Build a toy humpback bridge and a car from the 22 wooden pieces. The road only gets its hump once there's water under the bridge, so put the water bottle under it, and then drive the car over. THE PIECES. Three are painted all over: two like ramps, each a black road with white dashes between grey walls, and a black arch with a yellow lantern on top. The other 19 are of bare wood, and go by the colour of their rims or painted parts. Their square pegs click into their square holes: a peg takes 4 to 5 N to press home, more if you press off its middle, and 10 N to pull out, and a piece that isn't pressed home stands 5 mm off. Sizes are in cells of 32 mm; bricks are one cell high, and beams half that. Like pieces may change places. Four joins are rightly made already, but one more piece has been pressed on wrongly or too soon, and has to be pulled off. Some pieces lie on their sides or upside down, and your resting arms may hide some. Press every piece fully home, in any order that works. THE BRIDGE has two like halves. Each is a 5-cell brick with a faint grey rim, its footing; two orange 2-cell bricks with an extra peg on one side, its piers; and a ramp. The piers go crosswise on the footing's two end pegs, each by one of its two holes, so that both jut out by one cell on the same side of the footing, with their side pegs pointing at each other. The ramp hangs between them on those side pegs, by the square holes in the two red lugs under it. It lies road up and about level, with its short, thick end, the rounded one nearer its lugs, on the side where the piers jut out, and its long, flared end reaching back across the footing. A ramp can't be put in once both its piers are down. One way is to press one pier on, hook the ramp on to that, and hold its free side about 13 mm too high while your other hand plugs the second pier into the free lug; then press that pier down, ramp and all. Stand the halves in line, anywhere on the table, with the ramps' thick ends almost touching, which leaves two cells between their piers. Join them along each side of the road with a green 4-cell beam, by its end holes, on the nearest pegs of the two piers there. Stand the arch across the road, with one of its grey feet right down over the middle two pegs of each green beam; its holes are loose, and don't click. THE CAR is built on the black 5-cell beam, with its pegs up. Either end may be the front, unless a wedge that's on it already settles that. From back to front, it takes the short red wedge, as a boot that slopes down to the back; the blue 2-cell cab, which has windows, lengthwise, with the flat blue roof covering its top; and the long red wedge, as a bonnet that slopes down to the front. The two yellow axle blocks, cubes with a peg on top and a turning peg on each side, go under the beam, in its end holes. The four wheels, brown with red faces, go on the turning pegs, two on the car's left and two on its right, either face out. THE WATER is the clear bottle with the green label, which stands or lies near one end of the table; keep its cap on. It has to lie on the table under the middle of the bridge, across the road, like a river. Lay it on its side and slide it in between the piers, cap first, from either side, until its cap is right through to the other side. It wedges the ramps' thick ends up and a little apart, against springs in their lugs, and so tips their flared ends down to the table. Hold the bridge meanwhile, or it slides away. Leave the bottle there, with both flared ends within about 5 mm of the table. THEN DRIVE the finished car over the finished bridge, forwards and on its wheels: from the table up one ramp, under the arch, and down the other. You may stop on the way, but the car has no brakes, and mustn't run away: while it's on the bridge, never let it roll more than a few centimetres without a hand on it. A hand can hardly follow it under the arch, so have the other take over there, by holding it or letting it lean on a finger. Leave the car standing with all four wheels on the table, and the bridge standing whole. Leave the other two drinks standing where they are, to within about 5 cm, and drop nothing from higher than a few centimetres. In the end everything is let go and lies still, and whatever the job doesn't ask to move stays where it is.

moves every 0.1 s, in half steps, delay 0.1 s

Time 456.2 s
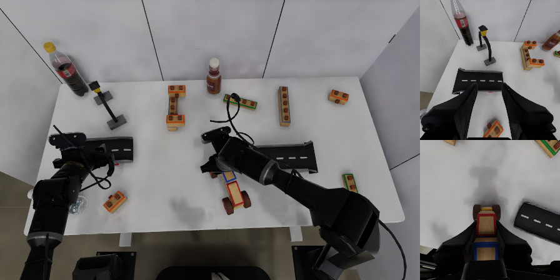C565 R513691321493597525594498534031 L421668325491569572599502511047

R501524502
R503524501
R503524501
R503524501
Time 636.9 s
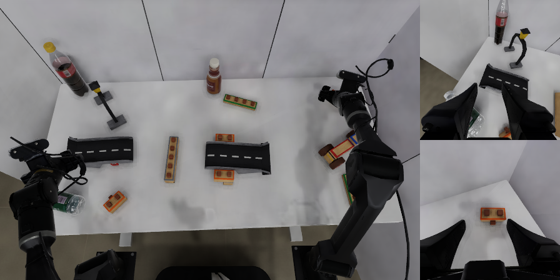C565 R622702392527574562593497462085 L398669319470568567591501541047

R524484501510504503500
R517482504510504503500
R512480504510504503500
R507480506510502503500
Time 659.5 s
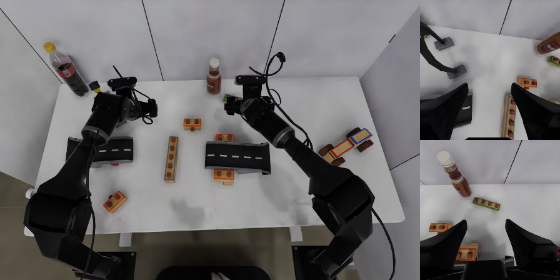C565 R534676368502578563600499498079 L448681363503588547599492509084

R557472487 L559528508490506502500
R562474481 L565530506490506502500
R575470476 L577534508490508502500
R556476484 L558526504492506501500
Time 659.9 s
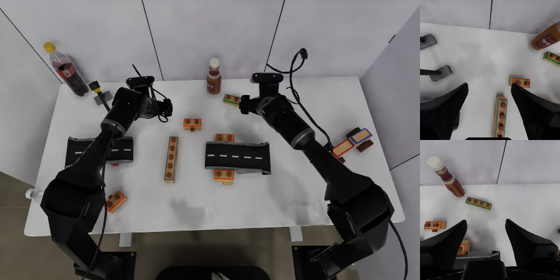C565 R544672365502579562600499498079 L459685365504591542600493506084

R556480479 L558528500493506503500
R562484472503502503500 L565530500491506504500
R575482467 L577536499491508504500
R554484478 L557528496493506503500
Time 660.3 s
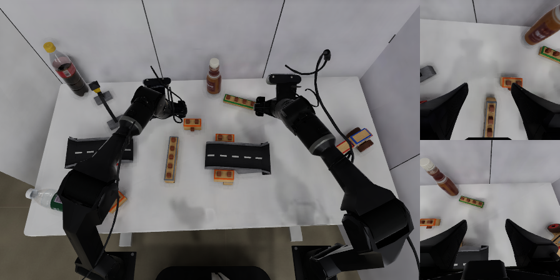C565 R554669361502578562600500498079 L469690367505592539600494502084

R553488472 L549526493493504503500
R560492462505500502500 L549524493493504505500
R573494455505502502500 L557526492493504505500
R574494453508504503500 L554526489493506505500
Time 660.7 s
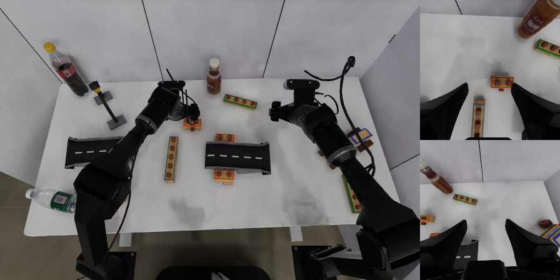C565 R564668356501578563600501497079 L478694366505593535600495500084

R570496450509504501500 L545524488495504504500
R567496447509504501500 L537520489495504504500
R565500443509504501500 L522512491
R565502441511504500500 L512506493
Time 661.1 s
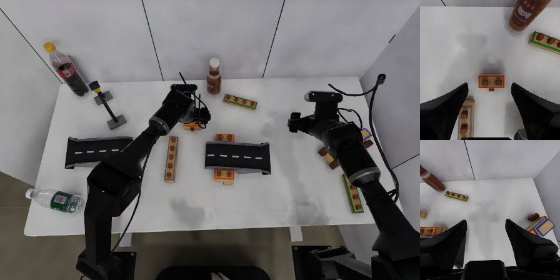C565 R576667347503575566600501495079 L486698365504594533600496498084

R556506442511504500500 L504502494
R537502463509504501500 L502502495
R528502469506504500500 L500502496
R527504470506504500500 L502502495
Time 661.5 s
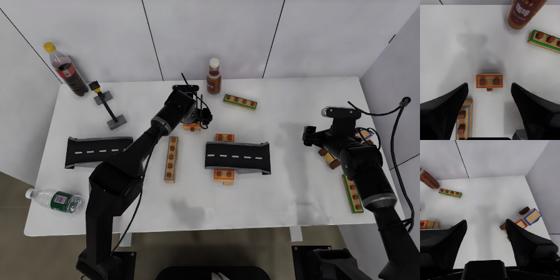C565 R584668339504573568600501493079 L486698365504594533600497497084

R528506467508504499500 L502502495
R525506472506504500500 L502502495
R518502482506504500500 L502502495
R516500485506504500500 L502502495
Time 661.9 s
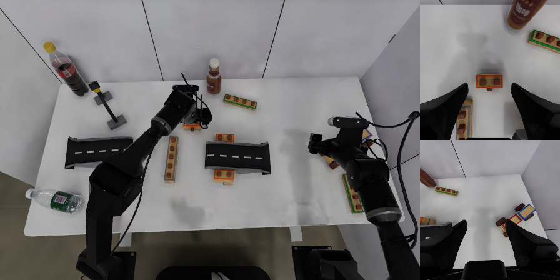C565 R588670334506571570600500491079 L486698365504594533600497497084

R514500486506504500500 L500502496
R513502484
R513502484
R514502486504502500500
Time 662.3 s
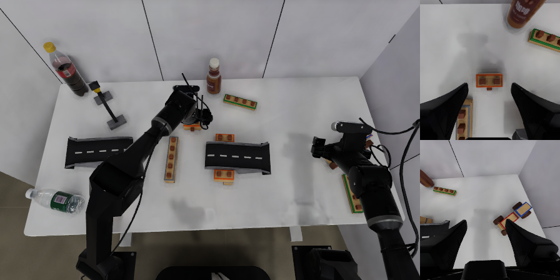C565 R590670331507570571600500490079 L487698365504595532600497497084

R512502487
R508500493
R505498496
R504498498
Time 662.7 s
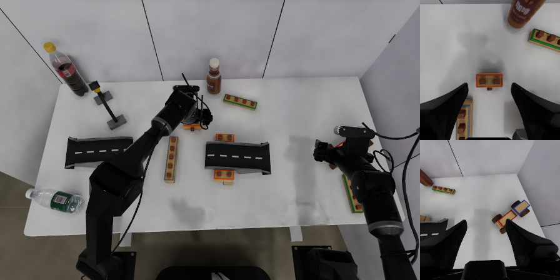C565 R591671329507569572600500490079 L486698365504595532600497497084

R504498498
hold
R502496499
hold
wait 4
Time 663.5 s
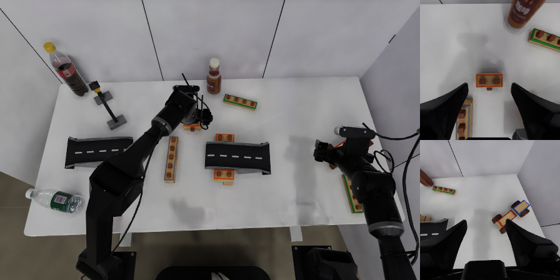C565 R591671329507569572600500490079 L487698365504595532600497497084

hold
hold
hold
L500516504496500502500
L497530510493500505500
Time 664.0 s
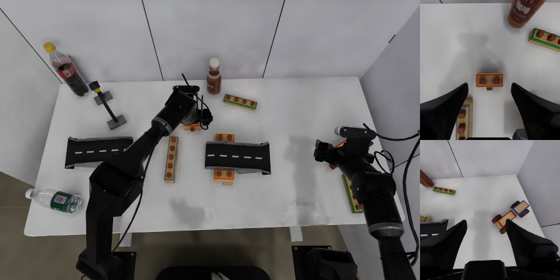C565 R591670329507568573599500490079 L486699365503595532600498497084

L498530512493500505500
L499526513
L499520513498500501500
L500516515
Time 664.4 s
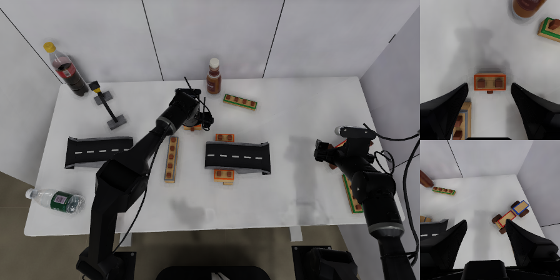C565 R591670329507568573599500490079 L487705365501596528600500497084

L498508516
L497506514
L498506516502498499500
L500508515
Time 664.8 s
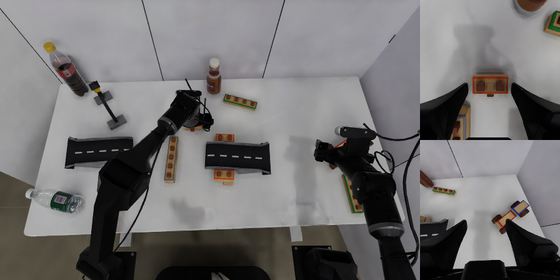C565 R591670329507568573599500490079 L486707365500597526600501497084

L500512515
L499508513
L500502515
L500498515
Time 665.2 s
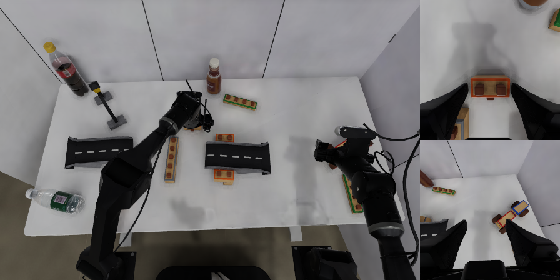C565 R591670329507568573599500490079 L486710365499597525600502497084

L500498515
L500496515
L500496515
L500494515
L500494515
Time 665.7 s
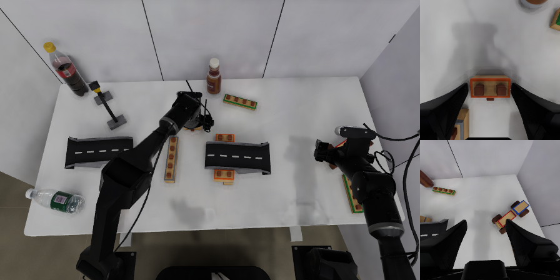C565 R591670329507568573599500490079 L486710365499597525600502497084

L501494513
L500494511
L500494511
L499496509
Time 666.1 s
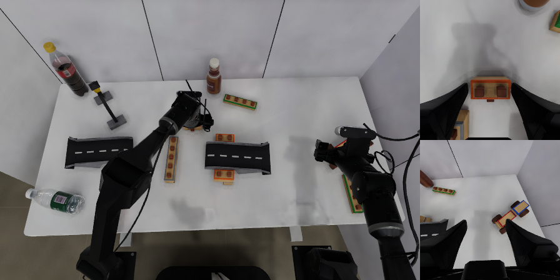C565 R591670329507568573599500490079 L486710366499597526600502498084

L499496509
L500496506
L500496506
L500496506
L500496506
L500496506
L500496506
L500496506
L500498504
hold
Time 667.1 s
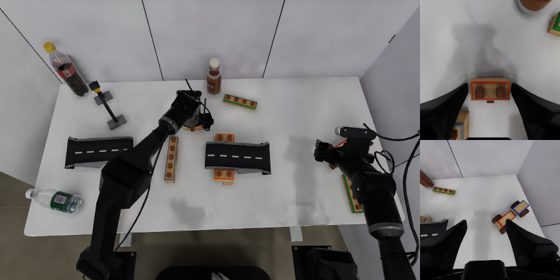C565 R591670329507568573599500490079 L486709367500596527600501498084

hold
L500500500498500501467
L500500500498500501467
L500500500498500501481
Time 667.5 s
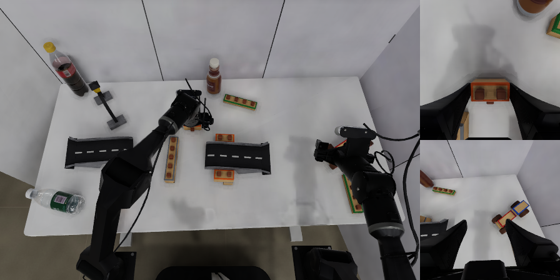C565 R591670329507568573599500490079 L487709367500596527600501498067

L498502496498500501489
L496500495496500502489
L496500495496500502489
L498502494
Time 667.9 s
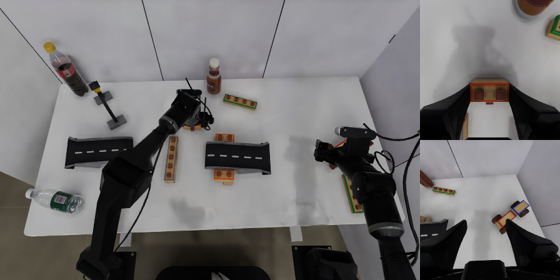C565 R591670329507568573599500490079 L487709368500596528600500498063

L497502493
L497500493
L497502493
L497502493
L497502493
L497500493
L497500493
L498502494
L498502494
L498500494
L498500494
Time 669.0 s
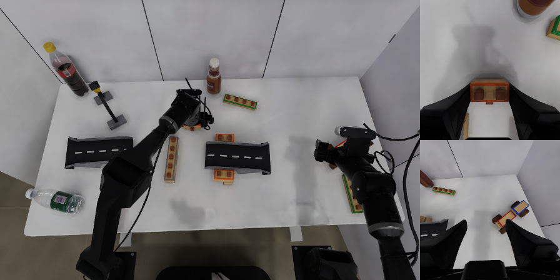C565 R591670329507568573599500490079 L487709368500596527600501498063

L498500494
L499478492502502499490
L499456492505502496490
L498442462
L497434434501502497490
L496444415498502501490
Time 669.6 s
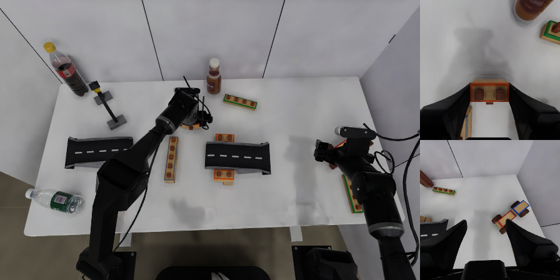C565 R591670329507568573599500490079 L485704365501596529600500498063

L498454415
L496466426498502501490
L494474438
L495478450498502501490
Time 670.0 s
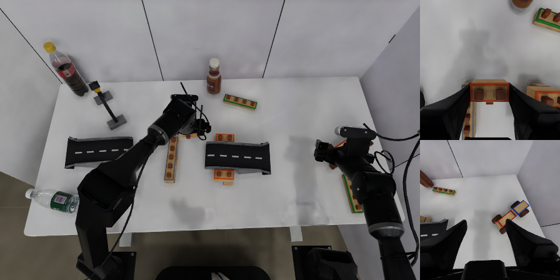C565 R591670329507568573599500490079 L484697353500596527600500497063

L495482457
L496486465
L497490471
L497492476
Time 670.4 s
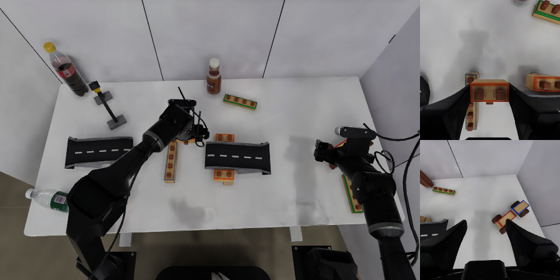C565 R591670329507568573599500490079 L483694347500596526600501496063

L497492477
L499492477
L500490478
L500490478
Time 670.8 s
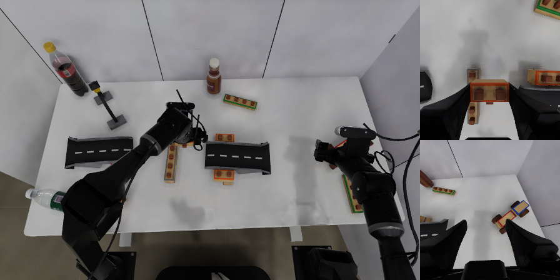C565 R591670329507568573599500490079 L482693344500597526600501497063

L500492483
L502494488
L503496492
L504496494
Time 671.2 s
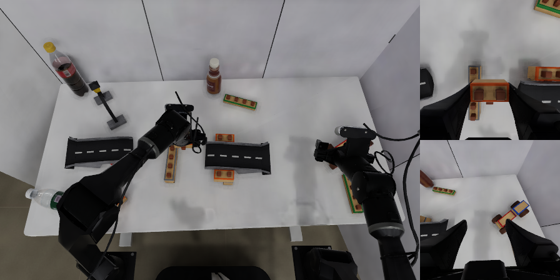C565 R591670329507568573599500490079 L481693342500597526600501497063

L504496494
L505496496
L505496496
L504496494
L505496496
L505496496
L504496494
L504496494
L505496496
L505496496
L494498507500504500490
L483500516
L476502525
L473504530
L477506529501504497490
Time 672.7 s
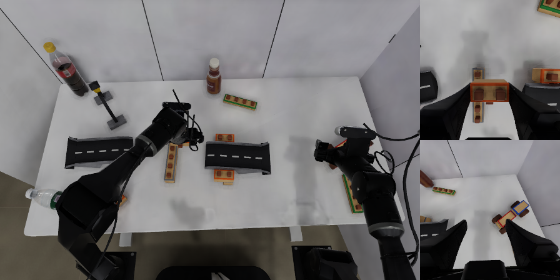C565 R591670329507568573599500490079 L478693344499596526600502495063

L482504525
L489504522
L497502514
L503504507
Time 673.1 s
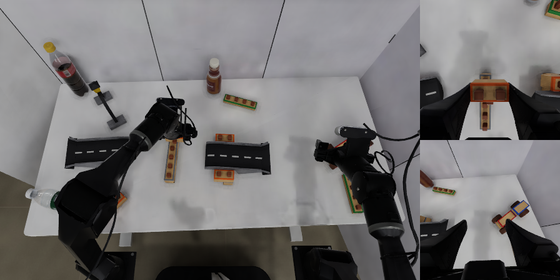C565 R591670329507568573599500490079 L474694348499596526600502495063

L505506502
L507508501
L506510500
L506514498
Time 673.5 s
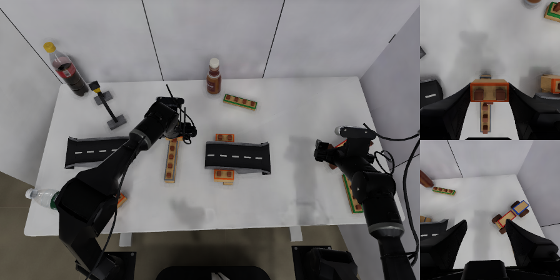C565 R591670329507568573599500490079 L474694349500596527600502494063

L503516497
L502516495
L502516495
L502516495
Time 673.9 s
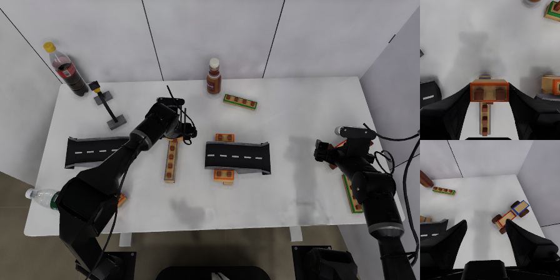C565 R591670329507568573599500490079 L474695349500596528600502494063

L503516497
L503514497
L503510497
L502508495
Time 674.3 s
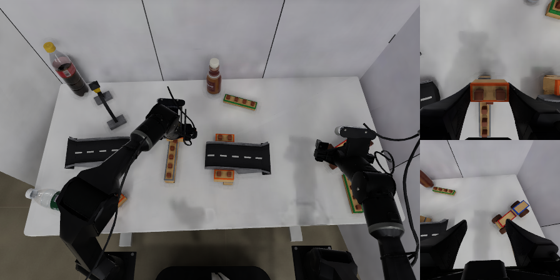C565 R591670329507568573599500490079 L474696349500596528600501494063

L502508495
L502508495
L502508495
L502508495
L502508495
L501504497
hold
